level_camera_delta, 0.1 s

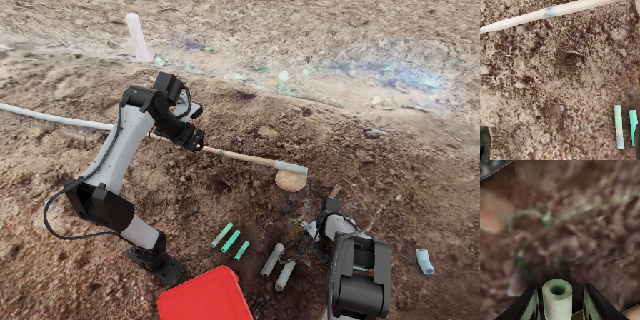R 291 882 359, 23 97 2, 84 -21 49, 33. L -162 584 598, 23 89 39, 86 1 -51, 98. Camera 1254, 0 75 66, 100 0 0

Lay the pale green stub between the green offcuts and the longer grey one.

R502508494497501500499 L500500500500500500501
